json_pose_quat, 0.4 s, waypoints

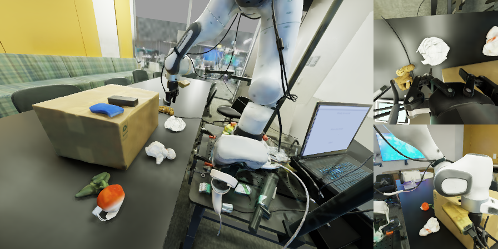R 487 -210 198, -1 1 -100, 3 100 1, 85. Camera 194 565 512, 17 -86 -49, -95 -27 15
{"arm": {"position": [0.487, -0.210, 0.198], "rotation": [0.004, -0.014, -1.000, -0.004], "gripper": 0.085}}

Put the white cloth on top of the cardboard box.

{"arm": {"position": [0.493, -0.284, 0.126], "rotation": [0.002, -0.077, -0.997, 0.002]}}
